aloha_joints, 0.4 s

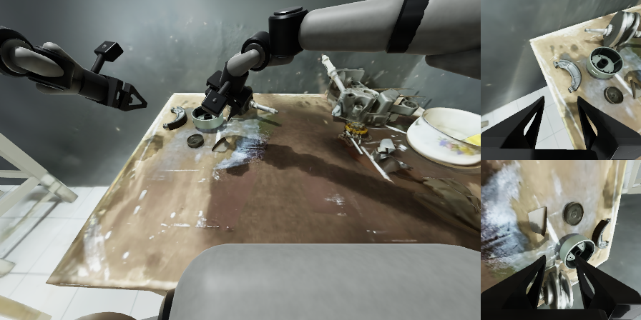R joints -92 24 -73 -91 -1 -11 -58, 498 116 89, 19 35 -92, 31 86 40, 50. L joints -105 71 -102 -82 86 22 -31, 521 361 112, 65 -33 -68, -45 -89 0, 57. Torso joints 360. Base. Camera 64 60 338, 70 1 -71, 0 -100 -1
[-1.837, 1.242, -1.776, -1.429, 1.496, 0.380, -0.539, 0.63, -1.607, 0.423, -1.283, -1.584, -0.010, -0.188, -1.015, 0.55, 0.360, 0.000, 0.000, 0.000]

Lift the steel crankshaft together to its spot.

[-1.850, 1.214, -1.776, -1.512, 1.559, 0.392, -0.432, 0.65, -1.588, 0.510, -1.283, -1.661, 0.138, 0.024, -1.000, 0.56, 0.360, 0.000, 0.000, 0.001]
